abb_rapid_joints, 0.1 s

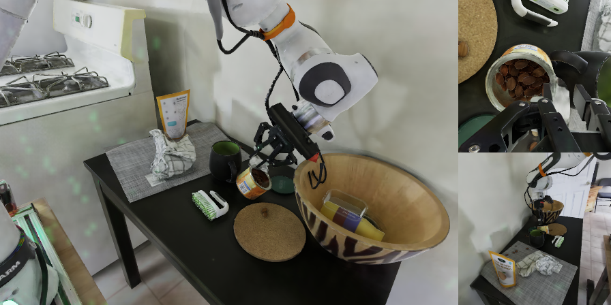R joints -18 38 0 -90 23 99 -35, 571 -81 119, -32 51 -80, -2 84 54, 30. Camera 92 -423 513, 61 58 -54, 71 -70 5
MoveAbsJ [-17.9,38.0,0.1,-90.1,23.1,99.0,-34.7], vmax, fine, tool0;
g_MoveTo 30.2;

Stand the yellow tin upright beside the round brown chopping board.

MoveAbsJ [-17.5,37.3,0.2,-93.3,23.4,103.3,-35.3], vmax, fine, tool0;
